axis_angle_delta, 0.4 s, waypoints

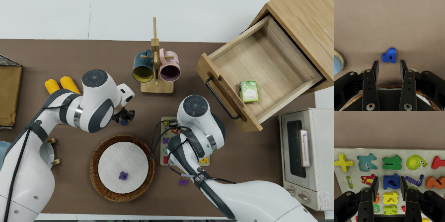R 528 -91 29, -13 1 -99, 1 -100 -1, 41. L 558 188 42, -26 0 -97, -3 -100 1, 40. Camera 481 -15 859, 15 0 -99, 1 -100 0

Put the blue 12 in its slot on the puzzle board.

right position: -1.2 -0.4 0.3; rotation: -0.08 -0.99 -0.15 6.3; gripper: 0.0
left position: 0.0 0.0 0.0; rotation: 0.46 0.88 -0.16 0.1; gripper: 4.0
